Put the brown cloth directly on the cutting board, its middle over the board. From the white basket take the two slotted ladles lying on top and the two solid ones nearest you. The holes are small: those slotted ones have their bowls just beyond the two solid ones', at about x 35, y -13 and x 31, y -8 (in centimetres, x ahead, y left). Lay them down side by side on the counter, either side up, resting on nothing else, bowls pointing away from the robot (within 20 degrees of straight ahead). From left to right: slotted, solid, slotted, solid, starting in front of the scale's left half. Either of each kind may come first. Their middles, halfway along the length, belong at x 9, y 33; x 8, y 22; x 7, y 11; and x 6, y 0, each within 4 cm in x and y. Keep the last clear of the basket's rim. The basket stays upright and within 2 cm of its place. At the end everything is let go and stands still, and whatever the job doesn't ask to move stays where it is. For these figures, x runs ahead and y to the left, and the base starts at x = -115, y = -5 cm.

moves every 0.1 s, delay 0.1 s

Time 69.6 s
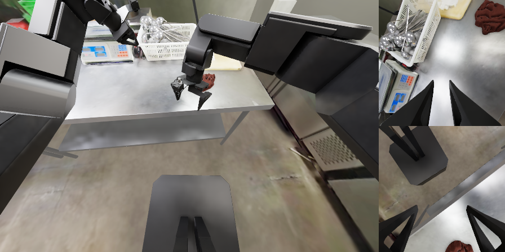C560 R496583326481594471417500556099e566521315 L439554391525579556548540422030e400541298

B520500493
B520500493
B520500492
B520500492
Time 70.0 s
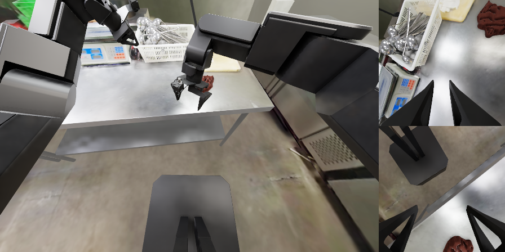C559 R501585329481594471417500555099e572523318 L444556394525579556548540422030e406543301

B520501492
B521501493
B521501493
B521500493
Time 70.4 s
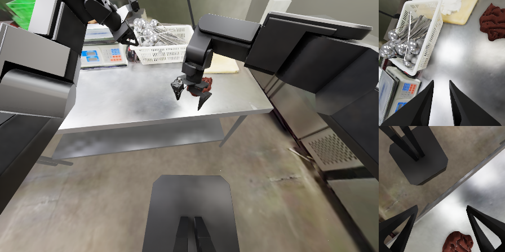C560 R501584324481594471417500555099e571522313 L443555389525579556548540422030e405542296

B521500493
B520500492
B520500492
B520500493
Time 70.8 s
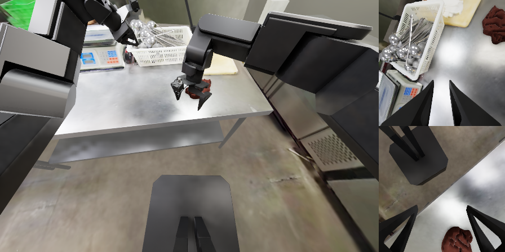C560 R502582327481594471417500555099e573520316 L445553392525579556548540422030e406540299

B520500493
B521500493
B521501493
B521501492
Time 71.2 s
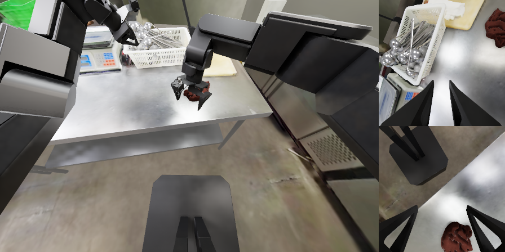C559 R500584326481594471416500554099e571522316 L442555390524579557549540423030e405542296

B521501492
B520500492
B520500493
B520500493
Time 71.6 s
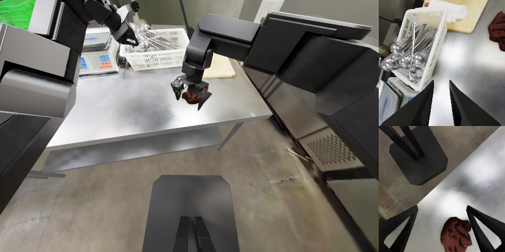C560 R501585324481594471417500555099e571523314 L444556390525579556548540422030e405543297

B520500493
B521500493
B521500492
B521501492
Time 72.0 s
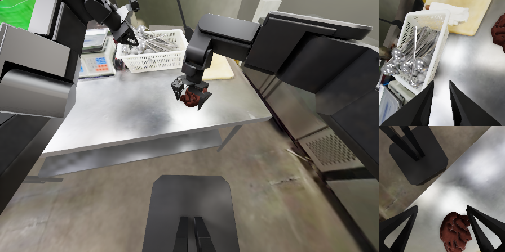C560 R499584327481594471416500555099e570522316 L442555391525579556549540422030e404542298

B521501492
B520501493
B520500493
B520500493
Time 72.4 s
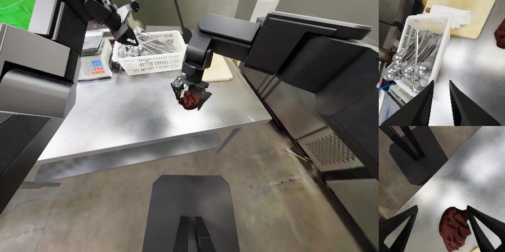C559 R503584325481594471416500555099e574522314 L445555389525579556549540423030e408542296

B520500493
B521500492
B521501492
B521501493
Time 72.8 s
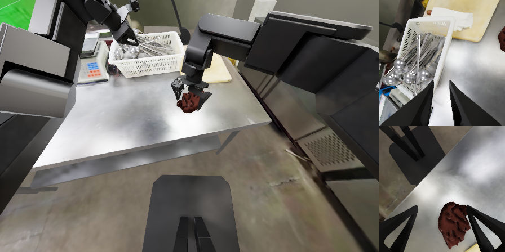C560 R499584325481594471417500555099e569522315 L441556391525579556548540422030e403543298

B521501493
B520500493
B520500493
B520500492
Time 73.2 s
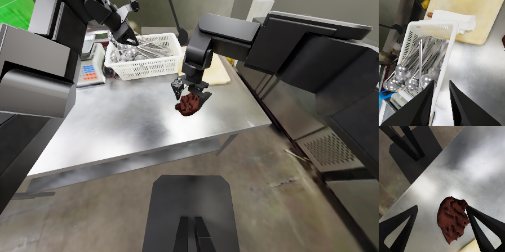C559 R502584322481594471417500555099e573522311 L445555387525579556548540422030e407542294

B520500492
B521501492
B521501492
B521501493
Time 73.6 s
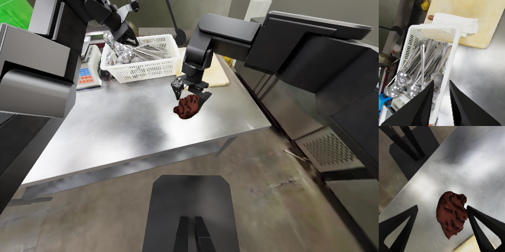C559 R499582326481594471416500555099e569520315 L441553391525579556549540422030e403540297

B521500493
B521500493
B520500493
B520500493
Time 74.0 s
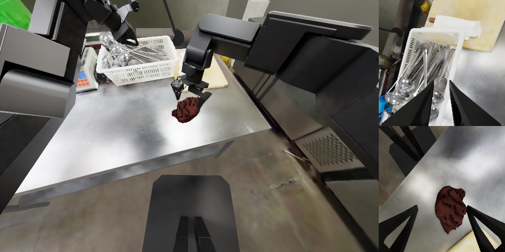C560 R500585326481594471417500555099e571523315 L443556391525579556548540422030e405543297

B520501492
B521501492
B521501492
B521500493
